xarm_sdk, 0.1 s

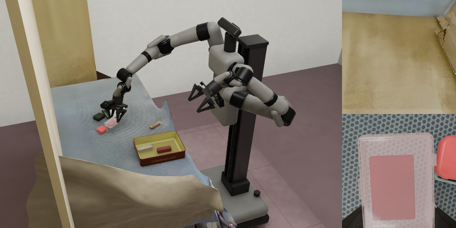R 572 -133 87, 28 21 -94, 59 -81 -1, 49. L 279 261 358, 79 0 -62, -3 100 -4, 89. Camera 829 1504 1233, -28 -78 -56, -94 33 0
right.set_servo_cartesian([571.8, -132.8, 87.0, -179.5, -20.6, 36.0])
right.set_gripper_position(463)
left.set_servo_cartesian([278.9, 261.3, 357.7, -176.2, 51.7, -175.2])
left.set_gripper_position(845)

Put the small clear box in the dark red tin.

right.set_servo_cartesian([567.2, -123.3, 102.3, -180.2, -20.1, 36.5])
right.set_gripper_position(62)
left.set_gripper_position(844)
